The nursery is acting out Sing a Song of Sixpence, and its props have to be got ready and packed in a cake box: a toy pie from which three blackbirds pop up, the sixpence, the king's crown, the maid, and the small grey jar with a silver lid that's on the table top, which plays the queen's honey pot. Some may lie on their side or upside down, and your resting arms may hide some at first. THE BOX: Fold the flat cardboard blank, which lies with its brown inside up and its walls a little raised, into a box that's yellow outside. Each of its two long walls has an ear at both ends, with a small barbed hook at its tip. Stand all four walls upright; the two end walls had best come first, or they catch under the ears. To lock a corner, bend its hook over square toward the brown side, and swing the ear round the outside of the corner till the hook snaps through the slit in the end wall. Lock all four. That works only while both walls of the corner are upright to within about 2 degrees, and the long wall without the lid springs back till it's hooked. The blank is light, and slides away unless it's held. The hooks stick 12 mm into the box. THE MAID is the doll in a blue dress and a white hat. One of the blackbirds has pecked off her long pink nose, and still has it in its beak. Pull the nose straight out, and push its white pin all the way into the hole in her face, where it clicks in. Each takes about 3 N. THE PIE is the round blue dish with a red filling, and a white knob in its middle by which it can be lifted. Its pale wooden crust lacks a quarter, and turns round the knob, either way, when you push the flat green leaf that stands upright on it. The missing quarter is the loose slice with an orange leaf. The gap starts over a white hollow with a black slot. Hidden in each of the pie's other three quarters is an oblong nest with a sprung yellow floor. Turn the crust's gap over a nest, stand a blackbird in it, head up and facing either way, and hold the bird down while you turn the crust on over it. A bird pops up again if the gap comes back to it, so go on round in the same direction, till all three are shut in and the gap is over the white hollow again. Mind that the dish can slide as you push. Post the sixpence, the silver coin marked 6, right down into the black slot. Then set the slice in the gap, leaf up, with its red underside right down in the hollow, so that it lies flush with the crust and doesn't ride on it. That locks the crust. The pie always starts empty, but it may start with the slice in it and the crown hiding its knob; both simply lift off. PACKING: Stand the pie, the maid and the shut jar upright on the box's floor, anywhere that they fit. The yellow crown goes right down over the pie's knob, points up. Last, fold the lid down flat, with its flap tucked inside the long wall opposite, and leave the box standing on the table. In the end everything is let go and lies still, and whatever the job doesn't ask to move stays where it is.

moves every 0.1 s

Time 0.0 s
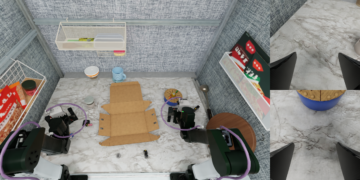C550 R570691363501547588600499499085 L393679356457513590590496543085

R500478504499500500466
R500457509498500500466
R501449523494501500476
R502450535491501501500
R503476527486501501500
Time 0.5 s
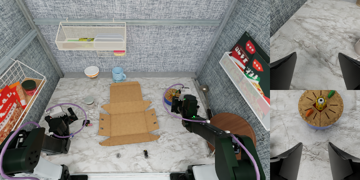C550 R569674373502547588600500498052 L393679356457513589590496543085

R505501522477501501500
R506513520473502501500
R505508523475501501500
R504502527477501501500
R504502523477501502500
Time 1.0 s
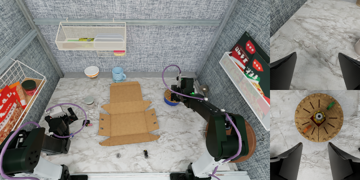C550 R570673387503567574600499497052 L393679356457513589590496543085

R505503522478502502500
R504506510483502502500
R504508503484502501500
R503505501486501501500
R503500509488501501500
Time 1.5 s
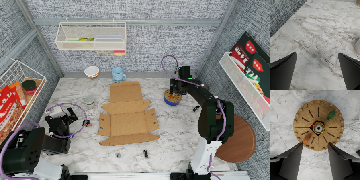C550 R571674395503580561600499496052 L393679356457513589590496543085

R504500509490502501500
R504501504491502501500
R505502501492502501500
R504501502492502501500
R505499504493502501500
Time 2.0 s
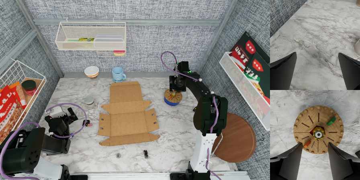C550 R571674399503584554600499496052 L393679356457513589590496543085

R504499505494502501500
R504500501495502501500
R504500498496502501500
R504500497497501501500
R504499498
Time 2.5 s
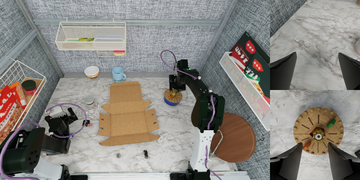C550 R571675400503587550600499496052 L393679356457513589590496543085

R504498499
R503498500
R503498501
R503498501
R503498501
R503498501
R503498501
R503498501
R502498501
hold
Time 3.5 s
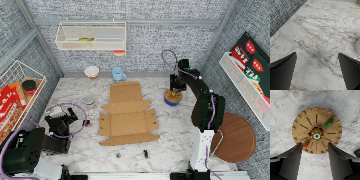C550 R572674400503587550600499495052 L393679356457513589590496543085

hold
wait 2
R500508501
R501515502
R502515502
R502520502500501500500
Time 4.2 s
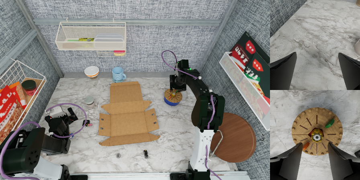C550 R572676400503587549600500495051 L393679356457513589590496543085

R503521502
R503521502
R503518503
R503515503
R502514503
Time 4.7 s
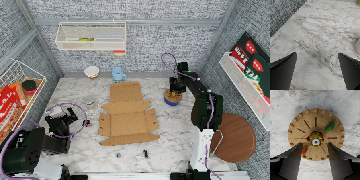C550 R573681401503587549600499494051 L393679356457513589590496543085

R502513502
R501515501
R501516501
R501514500
R501511500
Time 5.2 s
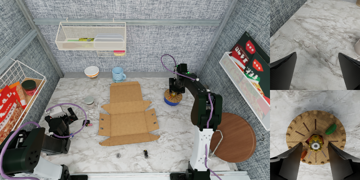C550 R573684401503587549600499494051 L393679356457513589590496543085

R501508500
R501506500
R501507499
R501507499
R501507499
R501507499
R501507499
R501507499
R501507499
R501507499
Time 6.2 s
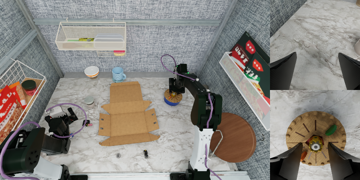C550 R573684401503587549600499494051 L393679356457513589590496543085

R501506498
R501504499
hold
hold
R500500501500501500460
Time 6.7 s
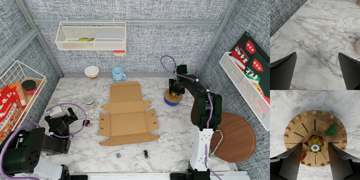C550 R573686401503587549600499494046 L393679356457513589590496543085

R500500500500501500460
R500500500500501500461
R500499500500500500474
R500499500500500500474
R500499500500500500474
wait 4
R500493500
R500487500
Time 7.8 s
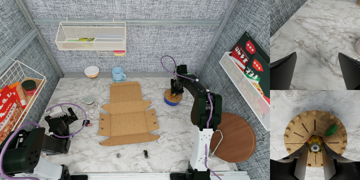C550 R573686401503587549600500494027 L393679356457513589590496543085

R500480500
R500475500
R500473500
R500474498
R500474493
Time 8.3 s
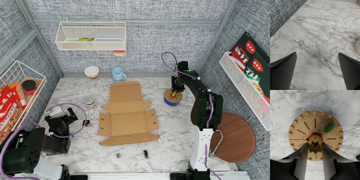C550 R573679402503587549600500494027 L393679356457513589590496543085

R500476488
R500481472
R499480460
R499478451
R499479450
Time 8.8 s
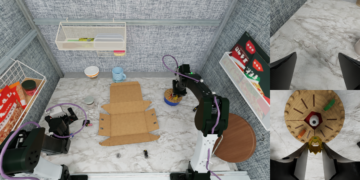C550 R573679388503590544600499494027 L393679356457513589590496543085

R498480457505499500490
R498482461506499501490
R498486462506499501490
R498491462506499500490
R499494462506500500490
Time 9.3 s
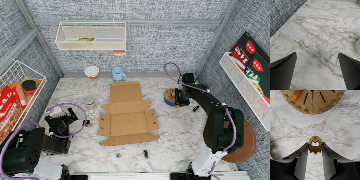C550 R573679370503590543600500494027 L393679356457513589590496543085

R499497463506500500490
R499500464506500500490
R499502464506500500490
R498504464506500500490
R498506465506500500490
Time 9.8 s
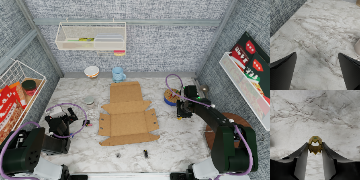C550 R573684352503590544600500494027 L393679356457513589590496543085

R498507465506500500490
R498502479506500500490
R498504481505500500490
R498505484505500500490
R498509478504500500490
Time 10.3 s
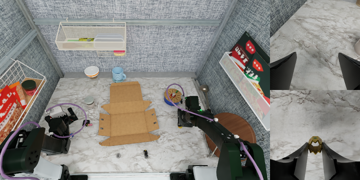C550 R573688340503589545600500493027 L393679356457513589590496543085

R498506482504499499490
R498505493504499499490
R498507501504499499490
R499509503503500500490
R499510502
